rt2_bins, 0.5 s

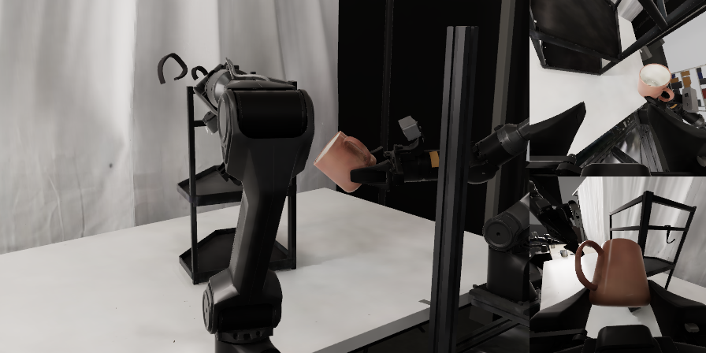R 214 -111 228, 65 76 -7, 76 -64 5, 82. L 212 84 266, 32 -69 -65, -30 -73 62, 100. Camera -683 754 520, 79 -57 -24, -59 -81 0

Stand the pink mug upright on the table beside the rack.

0 121 149 126 118 109 146 87 129 102 136 116 147 112 0
